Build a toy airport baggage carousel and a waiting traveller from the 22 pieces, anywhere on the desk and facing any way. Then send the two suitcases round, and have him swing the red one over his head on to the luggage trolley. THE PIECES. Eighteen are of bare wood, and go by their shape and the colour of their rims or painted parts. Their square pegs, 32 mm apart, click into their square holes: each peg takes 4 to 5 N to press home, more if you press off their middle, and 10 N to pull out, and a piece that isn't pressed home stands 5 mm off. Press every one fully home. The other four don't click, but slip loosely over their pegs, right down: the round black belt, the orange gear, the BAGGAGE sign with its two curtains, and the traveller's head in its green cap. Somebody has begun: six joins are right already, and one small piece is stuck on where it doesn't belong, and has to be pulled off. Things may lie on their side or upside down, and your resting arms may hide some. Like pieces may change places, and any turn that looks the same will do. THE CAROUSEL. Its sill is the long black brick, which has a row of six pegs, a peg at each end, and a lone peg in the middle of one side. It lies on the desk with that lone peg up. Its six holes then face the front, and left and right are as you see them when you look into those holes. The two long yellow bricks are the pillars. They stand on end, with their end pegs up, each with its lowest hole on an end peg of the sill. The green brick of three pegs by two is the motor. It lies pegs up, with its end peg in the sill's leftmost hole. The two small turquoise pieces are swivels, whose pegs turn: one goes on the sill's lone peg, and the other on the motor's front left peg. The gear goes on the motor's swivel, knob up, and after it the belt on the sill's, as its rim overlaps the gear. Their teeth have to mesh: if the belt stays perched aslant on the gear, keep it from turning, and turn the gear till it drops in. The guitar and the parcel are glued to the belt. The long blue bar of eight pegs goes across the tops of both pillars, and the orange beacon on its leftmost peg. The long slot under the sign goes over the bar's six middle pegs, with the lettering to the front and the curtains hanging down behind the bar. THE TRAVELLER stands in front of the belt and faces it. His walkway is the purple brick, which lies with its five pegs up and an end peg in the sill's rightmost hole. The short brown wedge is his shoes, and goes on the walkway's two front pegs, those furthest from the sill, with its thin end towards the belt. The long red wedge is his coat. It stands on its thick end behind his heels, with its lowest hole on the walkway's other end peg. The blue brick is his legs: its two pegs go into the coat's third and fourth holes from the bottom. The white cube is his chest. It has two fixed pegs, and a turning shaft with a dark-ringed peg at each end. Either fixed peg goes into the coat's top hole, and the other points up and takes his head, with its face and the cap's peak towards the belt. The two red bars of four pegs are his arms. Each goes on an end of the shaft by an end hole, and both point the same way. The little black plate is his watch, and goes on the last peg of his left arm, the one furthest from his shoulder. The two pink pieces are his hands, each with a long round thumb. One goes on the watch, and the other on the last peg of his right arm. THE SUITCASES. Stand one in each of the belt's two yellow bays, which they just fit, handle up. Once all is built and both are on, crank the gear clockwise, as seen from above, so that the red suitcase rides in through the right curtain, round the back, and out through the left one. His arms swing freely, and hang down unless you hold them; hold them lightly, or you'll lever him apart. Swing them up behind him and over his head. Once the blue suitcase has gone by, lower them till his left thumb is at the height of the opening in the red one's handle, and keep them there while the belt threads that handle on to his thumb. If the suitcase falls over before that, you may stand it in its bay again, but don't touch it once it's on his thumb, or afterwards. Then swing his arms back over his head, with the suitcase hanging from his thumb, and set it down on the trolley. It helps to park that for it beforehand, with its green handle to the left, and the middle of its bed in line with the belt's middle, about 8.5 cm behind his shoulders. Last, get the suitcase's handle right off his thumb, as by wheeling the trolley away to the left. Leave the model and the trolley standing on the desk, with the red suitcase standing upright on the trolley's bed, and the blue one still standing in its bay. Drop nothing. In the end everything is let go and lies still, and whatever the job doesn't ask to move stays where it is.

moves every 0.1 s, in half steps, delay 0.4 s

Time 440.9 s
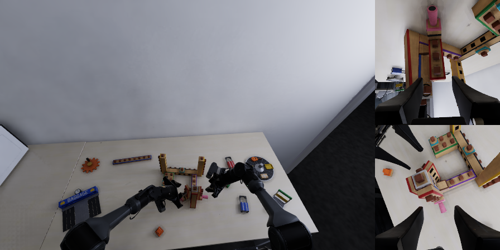C546 R530698332448585507536515592046 L498707332560571538449497586046

R490490501521472494500
R490496504517484495500
R491500508511492498500
R493504513510498499500
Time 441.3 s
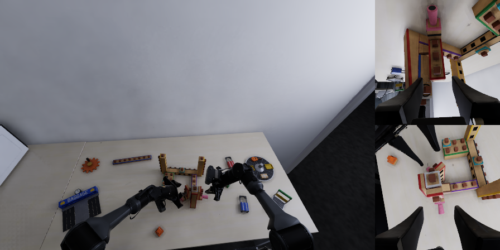C546 R528696330449586506516503599046 L498707332560571538449497586046

R493508513510500499500
R495508513507500499500
R497504514507502499500
R500500514506502500500
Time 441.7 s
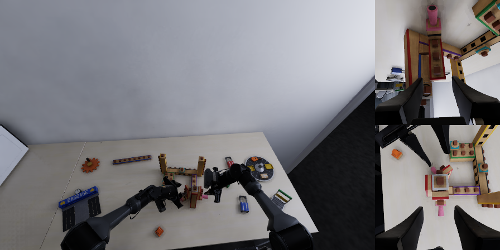C546 R526696329450586504508500600046 L498707332560571538449497586046

R501500516
R502500514
R501500513
R500500511
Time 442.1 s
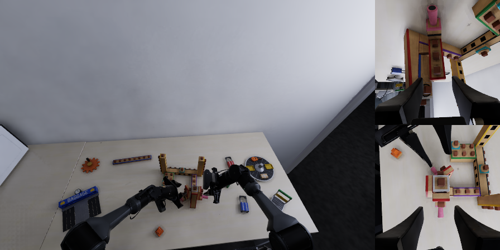C546 R526697329450586505507498600046 L498707332560571538449497586046

R500500511
R500500514
R500500514
R500500514
R500500514
R500500514
R500500514
R500498511
R500498508
R500498506
hold
